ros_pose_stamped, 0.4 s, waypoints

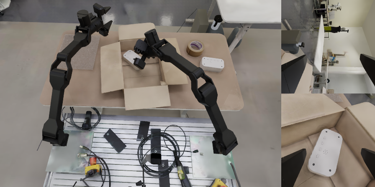R 487 30 142, 47 59 -65, 88 -38 29, 85. L 692 206 224, 81 -58 -7, 6 -4 100, 86. Camera -152 -21 904, 44 3 -90, 5 -100 -1
right_pose: {position: {x: 0.4870, y: 0.0298, z: 0.1420}, orientation: {x: -0.725, y: -0.548, z: -0.404, w: 0.104}}
right_gripper: {position: 0.0849}
left_pose: {position: {x: 0.6924, y: 0.2058, z: 0.2238}, orientation: {x: 0.651, y: 0.335, z: 0.311, w: 0.606}}
left_gripper: {position: 0.0860}

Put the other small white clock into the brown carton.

right_pose: {position: {x: 0.4807, y: 0.0194, z: 0.1769}, orientation: {x: -0.662, y: -0.626, z: -0.408, w: 0.061}}
right_gripper: {position: 0.0860}
left_pose: {position: {x: 0.6930, y: 0.2081, z: 0.2237}, orientation: {x: 0.651, y: 0.335, z: 0.312, w: 0.606}}
